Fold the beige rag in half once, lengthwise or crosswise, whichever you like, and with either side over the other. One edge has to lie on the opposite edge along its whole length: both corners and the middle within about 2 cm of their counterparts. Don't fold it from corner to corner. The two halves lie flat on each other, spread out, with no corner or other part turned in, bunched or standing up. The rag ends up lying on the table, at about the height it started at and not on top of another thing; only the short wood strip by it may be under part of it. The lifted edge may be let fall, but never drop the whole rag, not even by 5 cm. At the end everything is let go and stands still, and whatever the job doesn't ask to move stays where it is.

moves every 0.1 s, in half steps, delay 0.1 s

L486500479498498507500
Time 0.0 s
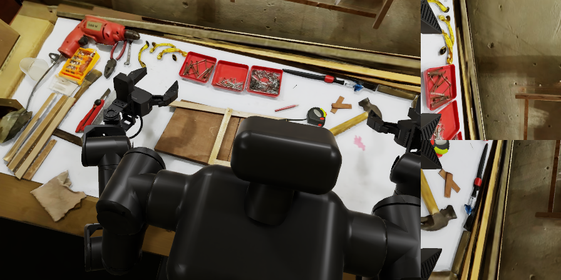C564 R632730387495558581600499507108e604724269 L467734422545526585589498454108e445725281

L473500457493498514500
L461498442493498520489e442464442
L458496438493498522489e435456438
L459502436489498523491
L461502436491496521489
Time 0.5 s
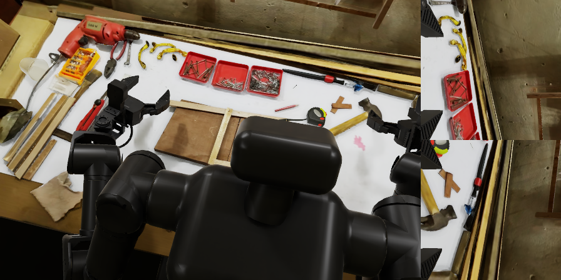C564 R632730387495558581600499507108e604724269 L459734409538539584589508456098e437719271

L460498438493496520492
L459502436491496521495e465446441
L459500436491498521491e461440442
L459502434489498523493
L459502436489498523494
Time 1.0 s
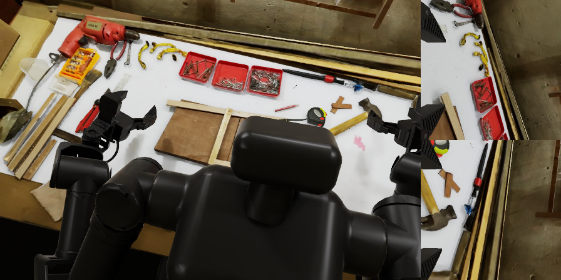C564 R632730387495558581600499507108e604724269 L448734394527551582588522457087e431707256

L462500437491498521490
L459502436491496521492
L459502436491496521494e488424443
L461502436491498521491e486416446
L459506434489498523492
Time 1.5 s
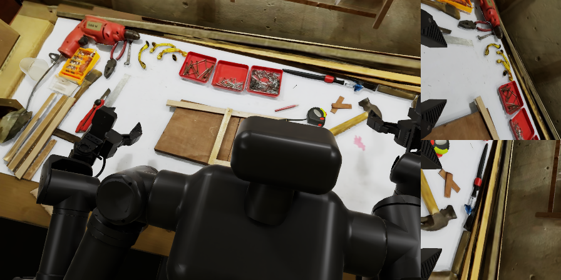C564 R632730387495558581600499507108e604724269 L439734378515561578583535457076e430692243

L459504436491496521494
L460504438491498521491
L459506436491498521493e502402460
L461506436491496521494e499392465
L460512432489498521491
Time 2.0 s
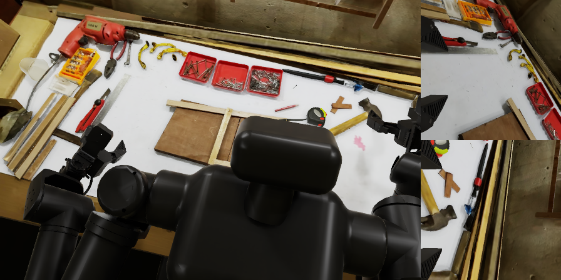C564 R632730387495558581600499507108e604724269 L428735362500568573577547457064e432672233

L461510434489498521492
L459510434488496519494e515408484
L461510436490496519491e508400492
L460516432489498521492
L460518432489498521494
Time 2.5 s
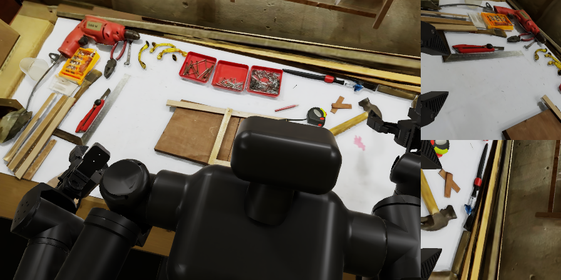C564 R632730387495558581600499507108e604724269 L418737347485572568568557454052e436650229

L463520435488496519491e506424509
L463520435490496519492e494422516
L465524433488498517494
L463530433488496519491
L464530437490496519492e483458521
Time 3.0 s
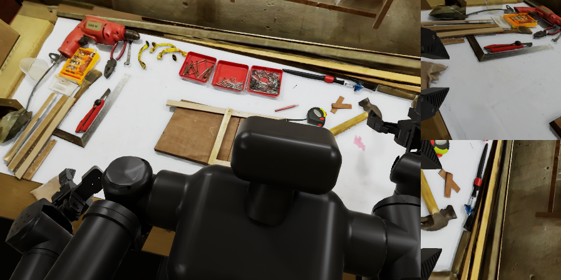C564 R632730387495558581600499507108e604724269 L408742332469573561557566451042e438636230

L469530442490496517494e470458528
L481524457490498511500
L489524472494498508493
L488524476496498509493e461490526
L490524476496498507495e452486533
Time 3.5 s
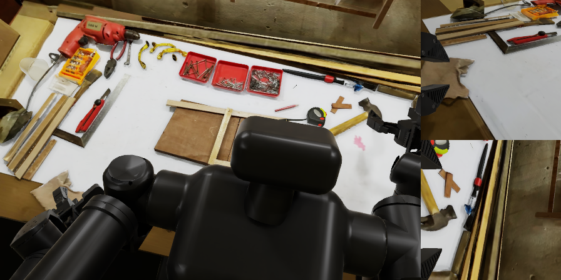C564 R632730387495558581600499507108e604724269 L402747323459571557551570449032e433631234

L494524477493500506500
L491518482495498505500
L495514487e476498518
L495512489499500504500e471494524
L495512487497500505500
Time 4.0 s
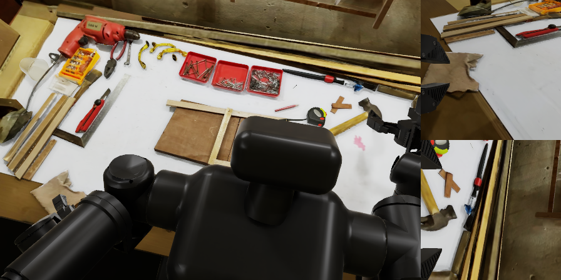C564 R632730387495558581600499507108e604724269 L400751319455571555548571448030e426630239

L495512487497500505500
L494510491
L499508494e486500510
Le488498509
hold
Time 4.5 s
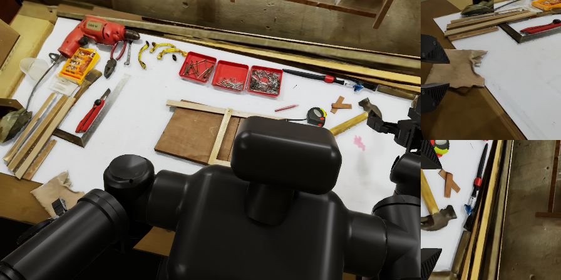C564 R632730387495558581600499507108e604724269 L399753317454570554546571447030e423630241

hold
hold
L501504496
L504508491
L504508493
L505510495
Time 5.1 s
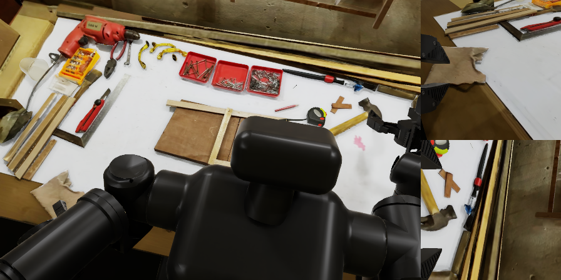C564 R632730387495558581600499507108e604724269 L399754315454571553546571446030e422631241

L505510497e484506510
L505510497e484504510
L503512497
L501514498
L502510500
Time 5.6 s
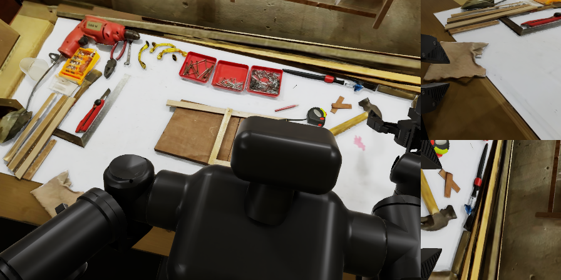C564 R632730387495558581600499507108e604724269 L400757315454571553546571446030e420632242

L502508501
L500510502
L500510502
L500510502
L500512502
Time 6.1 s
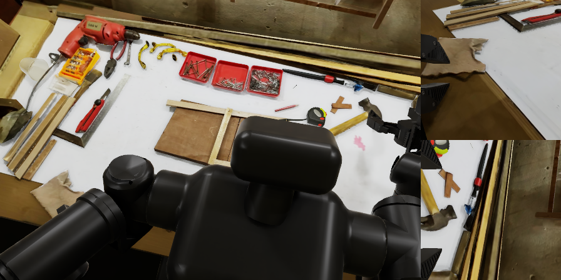C564 R632730387495558581600499507108e604724269 L400760314454571553546571446030e419635242

L501512504
L500512502
L500500500
L500500500
L499504502
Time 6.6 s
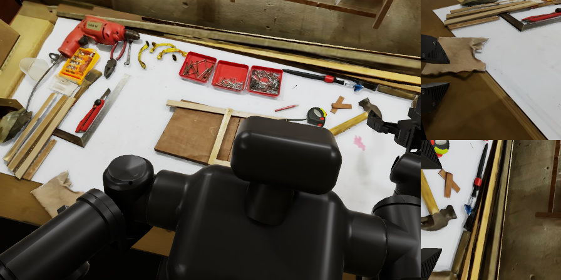C564 R632730387495558581600499507108e604724269 L400760314454571553546571446030e419636242

hold
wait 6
L494504508500500502495
L489508515500500502495
L489510515500500500488
L492510510500500498490
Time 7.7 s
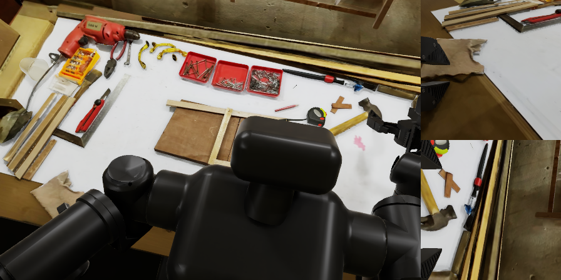C564 R632730387495558581600499507108e604724269 L399760317453569555545572447023e418638243

L495510503498498499485
L495506505498500500489
L499504502500500500486
L499502502500500500491
L498490500492500494492
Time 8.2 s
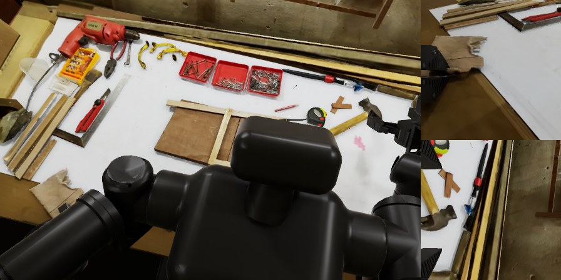C564 R632730387495558581600499507108e604724269 L398762318453570554545571447009e417637244

L499480502486500487492
L492464508480500484492
L487454514475500482492
L479448524474502480492
L474450527474504480492
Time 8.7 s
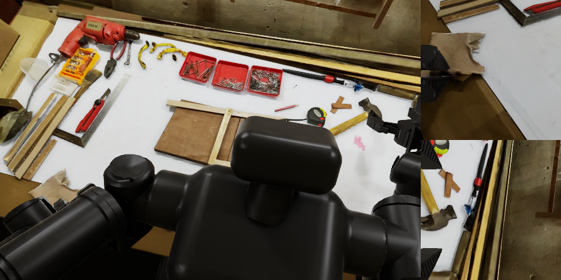C564 R632730387495558581600499507108e604724269 L398755319468587537558548435009e417628248

L467454531475504482492
L463460534475502482492
L463468540475502482492
L459472543475502482492
L459480541474500480492
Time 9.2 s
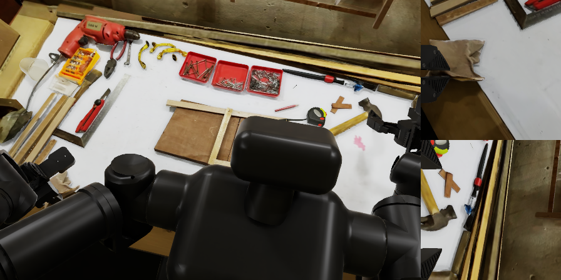C564 R632730387495558581600499507108e604724269 L392747326489599513564517425009e410625259

L457486542474500480492
L457496542474500480492
L457504542474500480492
L458514537472500478492
L459520535472500478492
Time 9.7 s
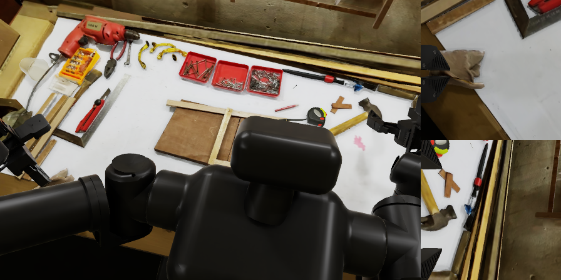C564 R632730387495558581600499507108e604724269 L384747336511599488564484425009e398632279

L472514521485498489492
L477516516488498493492
L483520513482500486492
L482524517482500486492
L481514507490498494492
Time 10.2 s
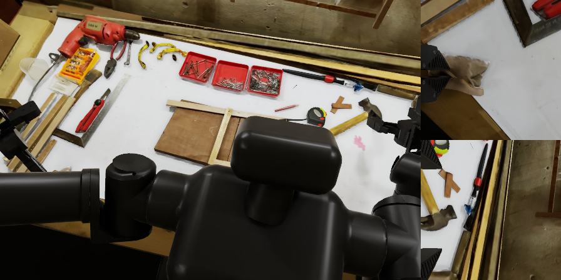C564 R632730387495558581600499507108e604724269 L379752341524593473560464429009e393642296

L486512501493498496492
L492514500490500494492
L494516501490500494492
L492514500490500494492
L490514500490498494492
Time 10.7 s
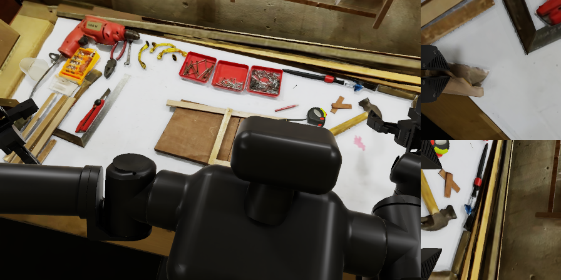C564 R632730387495558581600499507108e604724269 L377754343529590466558455432009e393649305

L490514502490498494492
L491510498493500496492
L495506497
L497502495
L499502496
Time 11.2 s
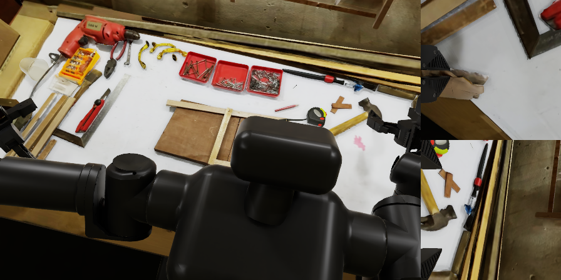C564 R632730387495558581600499507108e604724269 L376756344532587463556451434009e393654310

L499502496
L499502496
hold
hold
L500500498500500500514
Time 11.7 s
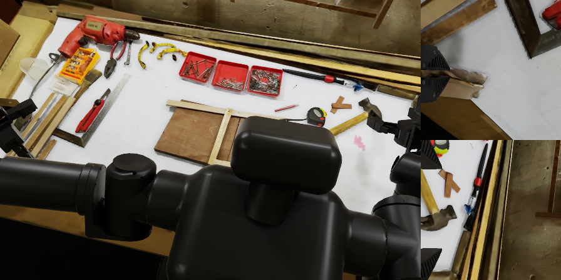C564 R632730387495558581600499507108e604724269 L376756343532587462556450434009e393654310

L498498500500500500514
L497492503500500500530
L495486505500500500523
L492464510505500505536
L489442513511498510526
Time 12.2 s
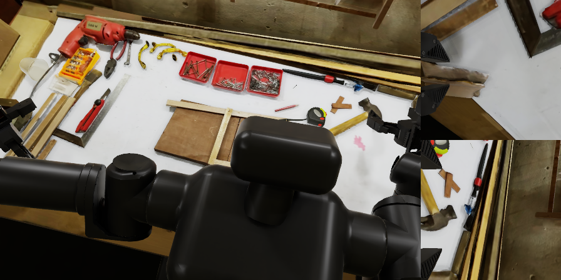C564 R632730387495558581600499507108e604724269 L375753343531587462557451434043e393651306

L493420514518500514537
L501410512523502517526
L504408509525502516537
L504412507523502517527
L503448505515502511518
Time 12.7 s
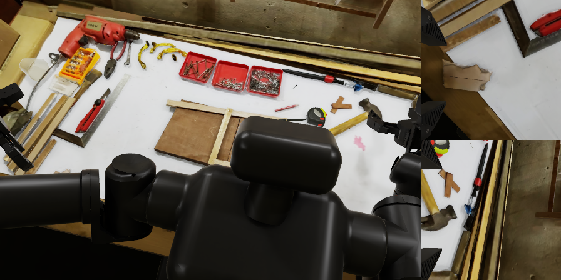C564 R632730387495558581600499507108e604724269 L374732344518596478563472428094e394639292

L503482505505502503507
L505500503
hold
hold
hold
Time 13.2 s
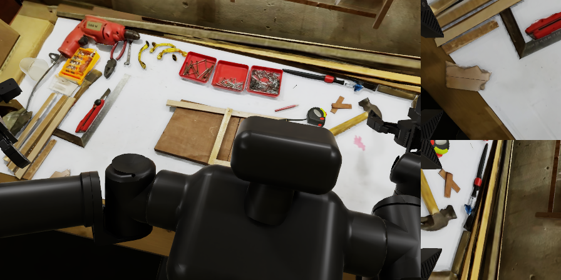C564 R632730387495558581600499507108e604724269 L374730345516597480563474427101e395635288

hold
hold
hold
hold
hold
